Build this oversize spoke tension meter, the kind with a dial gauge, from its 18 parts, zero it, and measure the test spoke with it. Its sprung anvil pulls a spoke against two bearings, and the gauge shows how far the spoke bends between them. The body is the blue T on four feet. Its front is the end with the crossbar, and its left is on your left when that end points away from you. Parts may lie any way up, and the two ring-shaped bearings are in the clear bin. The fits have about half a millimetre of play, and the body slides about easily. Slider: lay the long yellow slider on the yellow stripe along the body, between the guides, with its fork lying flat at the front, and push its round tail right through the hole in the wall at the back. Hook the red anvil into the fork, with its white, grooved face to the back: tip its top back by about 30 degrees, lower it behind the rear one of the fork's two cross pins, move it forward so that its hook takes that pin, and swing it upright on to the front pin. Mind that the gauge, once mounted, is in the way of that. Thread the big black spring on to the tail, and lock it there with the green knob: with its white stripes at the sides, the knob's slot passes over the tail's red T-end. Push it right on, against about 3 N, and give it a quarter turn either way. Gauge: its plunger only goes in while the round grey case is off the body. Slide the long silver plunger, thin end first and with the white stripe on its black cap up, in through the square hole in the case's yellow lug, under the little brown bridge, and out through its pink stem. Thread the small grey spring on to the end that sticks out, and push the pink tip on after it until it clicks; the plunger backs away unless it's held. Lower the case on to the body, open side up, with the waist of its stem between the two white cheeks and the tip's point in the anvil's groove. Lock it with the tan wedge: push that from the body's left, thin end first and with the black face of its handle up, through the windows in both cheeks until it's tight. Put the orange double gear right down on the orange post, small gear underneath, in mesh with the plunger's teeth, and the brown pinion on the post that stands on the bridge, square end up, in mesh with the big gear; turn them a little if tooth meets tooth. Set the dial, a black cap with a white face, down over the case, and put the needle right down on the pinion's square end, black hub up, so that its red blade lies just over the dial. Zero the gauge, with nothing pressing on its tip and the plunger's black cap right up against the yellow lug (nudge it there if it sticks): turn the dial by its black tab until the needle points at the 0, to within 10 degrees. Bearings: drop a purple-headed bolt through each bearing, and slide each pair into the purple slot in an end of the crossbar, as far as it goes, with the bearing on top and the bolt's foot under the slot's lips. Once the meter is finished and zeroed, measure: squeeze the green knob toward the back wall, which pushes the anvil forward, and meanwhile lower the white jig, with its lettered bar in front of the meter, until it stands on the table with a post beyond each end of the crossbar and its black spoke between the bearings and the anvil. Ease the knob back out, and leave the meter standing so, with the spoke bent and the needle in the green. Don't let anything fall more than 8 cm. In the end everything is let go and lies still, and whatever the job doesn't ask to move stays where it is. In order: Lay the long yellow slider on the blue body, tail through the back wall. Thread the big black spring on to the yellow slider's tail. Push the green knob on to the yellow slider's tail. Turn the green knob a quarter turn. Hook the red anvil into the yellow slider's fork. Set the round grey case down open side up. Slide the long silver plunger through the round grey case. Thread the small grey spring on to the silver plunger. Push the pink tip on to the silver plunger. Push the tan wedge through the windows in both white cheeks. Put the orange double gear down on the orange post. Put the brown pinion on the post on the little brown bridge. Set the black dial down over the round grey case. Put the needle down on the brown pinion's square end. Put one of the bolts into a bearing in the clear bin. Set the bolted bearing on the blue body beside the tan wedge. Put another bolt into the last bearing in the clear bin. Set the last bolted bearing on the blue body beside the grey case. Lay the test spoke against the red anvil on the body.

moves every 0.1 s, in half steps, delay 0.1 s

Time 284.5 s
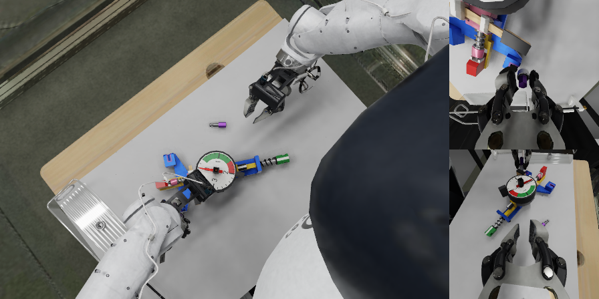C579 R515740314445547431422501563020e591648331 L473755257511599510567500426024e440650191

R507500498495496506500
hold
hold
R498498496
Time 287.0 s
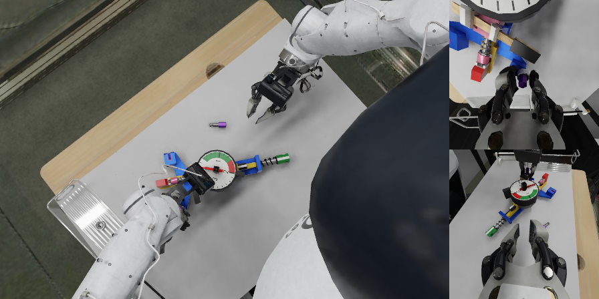C579 R516739313445543428421500561020e590650330 L473757262511599509567499426024e441652194

L500500500
L502502497
L502500494
L502500494
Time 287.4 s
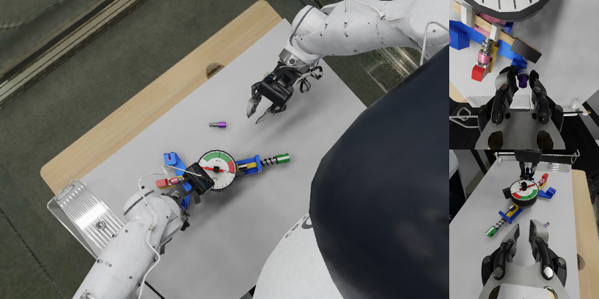C579 R516739313445543428421500561020e590650330 L473757261511599510568500426024e441652194

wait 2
L504502495498502499490
L503506492497504498490
L503506492
L502506494
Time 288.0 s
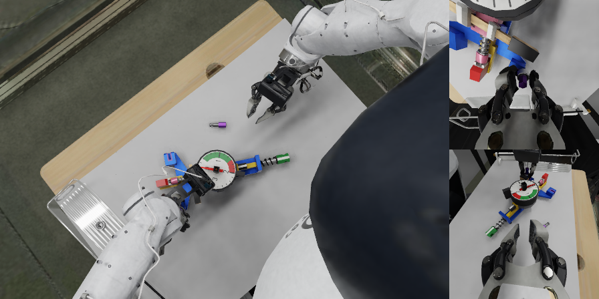C579 R516739313445543428421500561020e590650330 L473757261512599509567499426024e441652194

L502506494
L502506494
L502506494
L502506494
L502506494
L502506494
L502506494
L502506494
L502506494
L502506494
L502506494
L500504497
L500502500499498502490
L498502506
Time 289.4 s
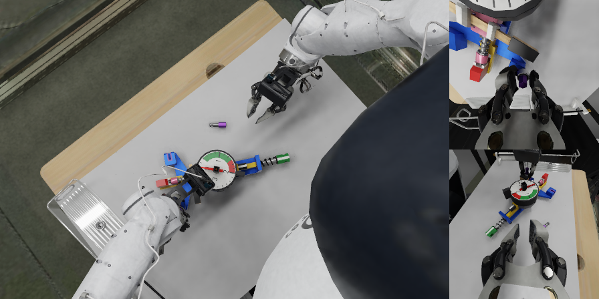C579 R516739313445543428421500561020e590650330 L473757261512599509567499426024e441652194

L497502510
L497502510
L495500514498500499490
L500500500
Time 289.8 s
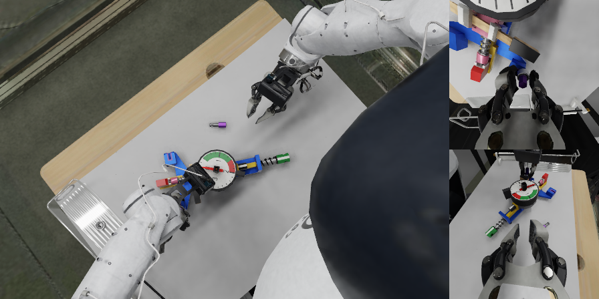C579 R516739313445543428421500561020e590650330 L473757262512599507567497426024e441652195

L500500500
hold
hold
hold
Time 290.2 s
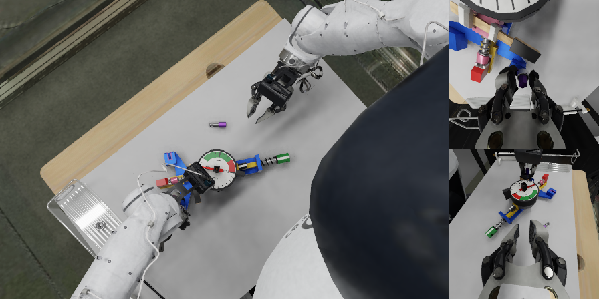C579 R516739313445543428421500561020e590650330 L473757262512599508567498426024e441652195

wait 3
L500504500
L500506497
L500506497
L500506497
L500506497
L500506497
L500506497
L500506497
L500506497
L500506497
L500506497
L500506497
L500506497
L500506497
L500506497
L499504502502500501490
L496502505503500500490
L495502509
L496502512
L496502515
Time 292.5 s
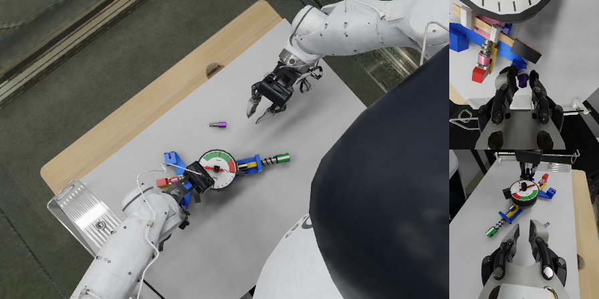C579 R516739313445543428421500561020e590650330 L473757262512599508566498425024e441652195

L500500500
L500500500
hold
hold
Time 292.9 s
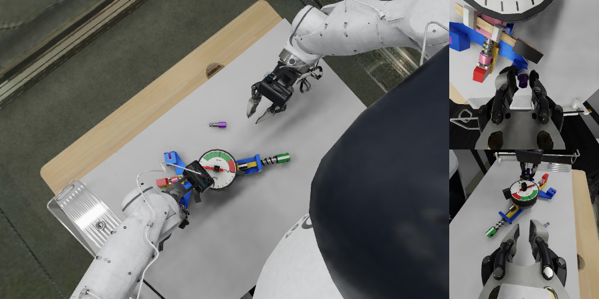C579 R516739313445543428421500561020e590650330 L473757263512599509567498426024e441652195

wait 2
L500500500498500499514
L500500500498500499505
hold
L496500502
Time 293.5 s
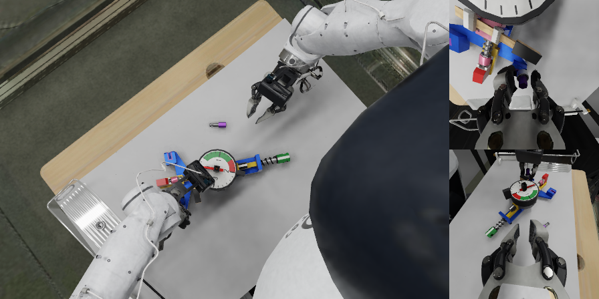C579 R516739313445543428421500561020e590650330 L473757263513599508567498426029e441652195

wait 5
L497498500
L497494500
L497494500
L499496502
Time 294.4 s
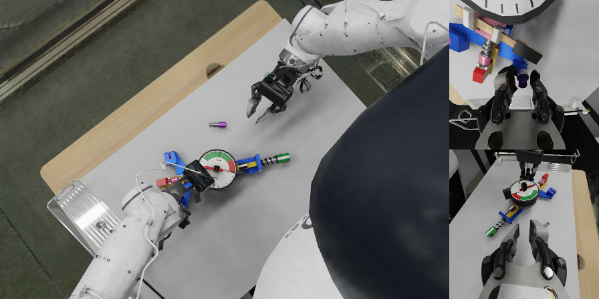C579 R516739313445543428421500561020e590650330 L473757262513599508567497426028e441652196

L499496502
L499496502
L498496503
L498496503
L498496503
L498496503
L498496503
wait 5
L499500504
L498500509
L497502510
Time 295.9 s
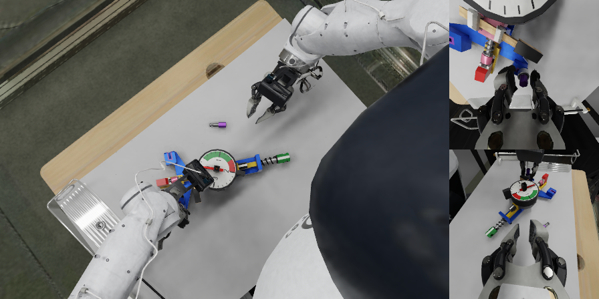C579 R516739313445543428421500561020e590650330 L473757263513599508567497425028e441652196

L497502510
L497502510
L496500512
L494500511
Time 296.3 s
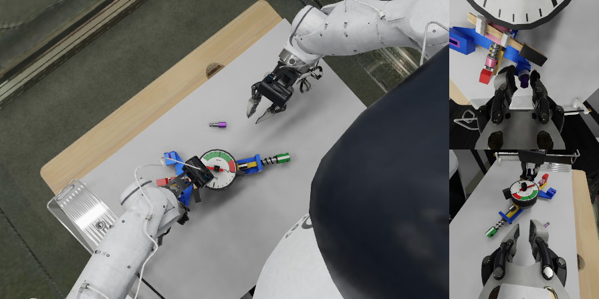C579 R516739313445543428421500561020e590650330 L472757265513599508567497425028e442652197

L494502511
L497502508
L499500504
L498500503
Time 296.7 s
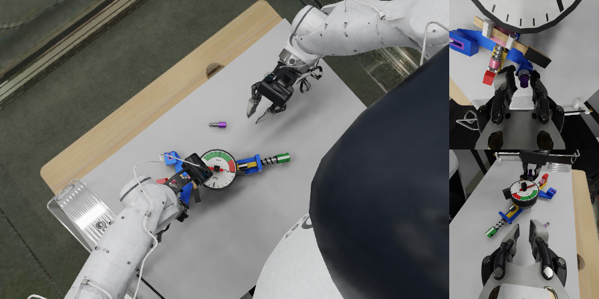C579 R516739313445543428421500561020e590649330 L472757266513599508567497425028e442652198

L498500503
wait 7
R492506501507506488500 L498500499502500501508
R483514502514512473500 L497500498502500501508
R476506502513512470500 L501500496500500500506
R474506501514512468500 L505498494
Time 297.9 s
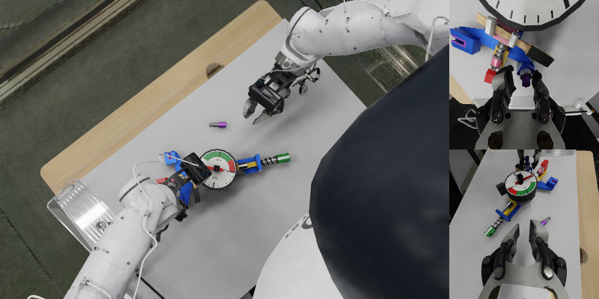C579 R513743314449557436426508566020e592647331 L471757267512599509567499426036e441652198

R476508502516514469500 L503476492
R477508500516514472500 L499456492
R476510502516516472500 L496448499504500495500
R474508501516516472500e471480508 L496450502509498492500
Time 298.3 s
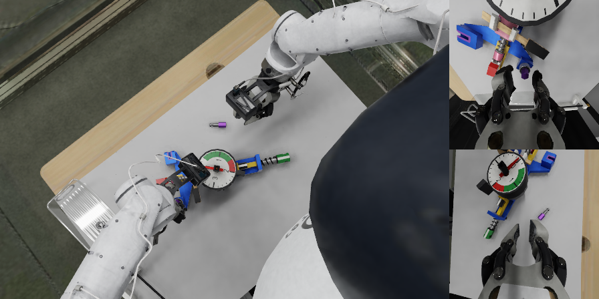C579 R509746315458576450437515576020e591643333 L470750266513599509567498426037e439649195

R474508498518516473500e468482506 L497468508517494485500
R478512499518516473500 L497484513524492478500
R478512496518518473500 L497492508525492477500
R476512499519518475500 L496494505523490477500
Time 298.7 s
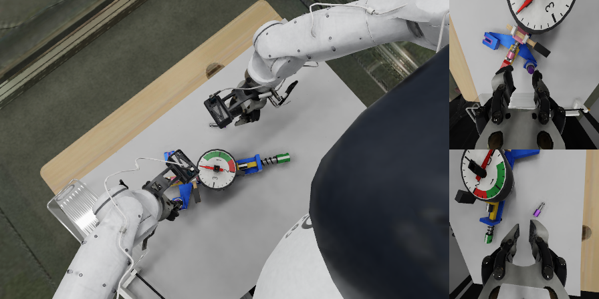C579 R505749316467588464450516585020e585641333 L469744270523594525570501429037e437646188

R475510496520518477500 L496496505523490477500
R476510499520520477500 L494496505524490478500
R477512497520520477500 L495496504523490477500
R473512499521520479500 L494496505521490479500
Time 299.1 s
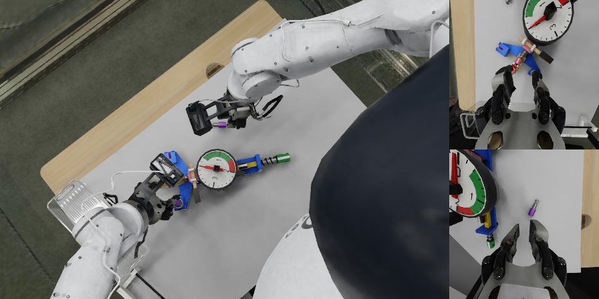C579 R501751316480597483467510594020e575642331 L467742273536582544575503434037e437645181

R477514497523522480500 L495496506521490479500
R477516497523522480500 L495498506523490477500
R481516495522520481500 L494498505521490479500
R482514497518516486500 L496502502518492483500
